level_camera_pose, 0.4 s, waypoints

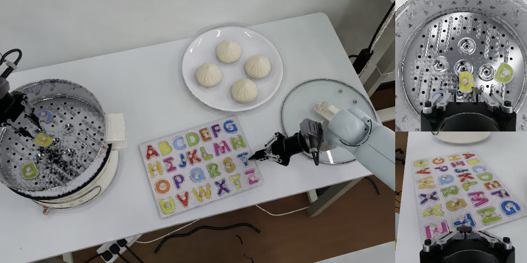R 152 1057 400, -72 70 -1, -2 -1 100, 0. L -407 893 411, 19 98 -10, -45 0 -89, 25. Camera 1071, 0 91 42, 100 0 0
R538764350428570499498499600000 L398723353519598490455500411025

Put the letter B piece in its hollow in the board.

R538765349429570499498500600000 L402727351518598491455500411025
